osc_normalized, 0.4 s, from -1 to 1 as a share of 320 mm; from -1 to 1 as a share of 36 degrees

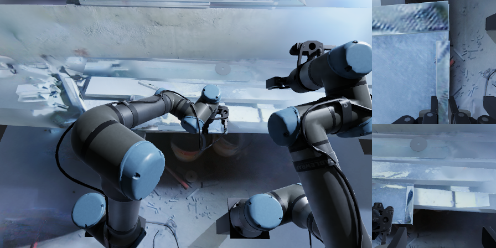R 373 -358 435, 48 2 -88, 2 -100 -1, 87. L 403 -122 55, 1 0 -100, -100 4 -1, 14. Camera -92 -35 1033, 47 0 -88, 1 -100 0

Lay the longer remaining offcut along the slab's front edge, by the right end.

[0.000, 0.000, 0.000, 0.000, 0.000, 0.000, -1.00, 0.002, 0.000, -0.006, -0.003, 0.007, 0.001, 0.32]
